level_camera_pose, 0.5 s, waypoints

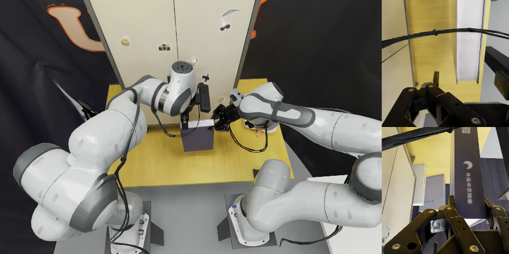R 85 910 520, -70 71 -5, 7 0 -100, 37. L -33 866 517, 0 100 1, 4 1 -100, 76. Camera 1313, -1 87 49, 100 1 0
R521727380430571495507500400037 L492717379500600501504501400076

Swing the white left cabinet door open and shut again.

R521727380431572495507500400000 L489704383490599513474510404076
